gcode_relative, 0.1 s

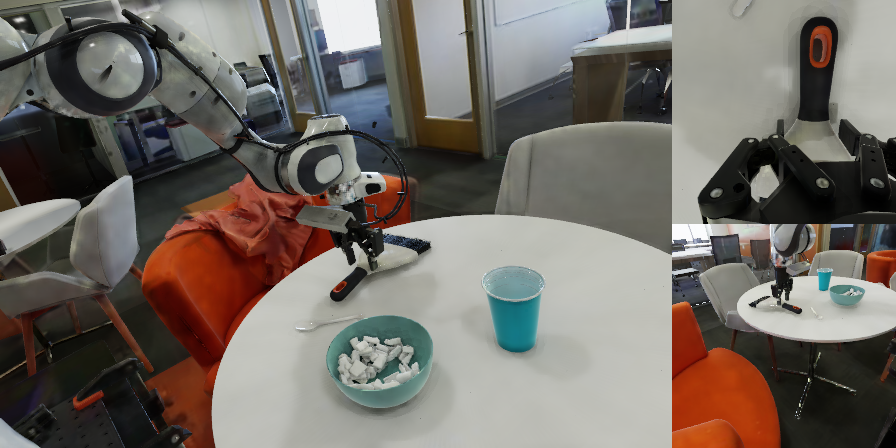R 712 72 42, 2 0 -100, -11 99 -1, 62. Camera 177 -604 535, 54 74 -40, 73 -65 -22

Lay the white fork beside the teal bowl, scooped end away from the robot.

G91 G1 X-0.1 Y0.1 Z7.6 A0.1 B0.1 C4.1 S61.6
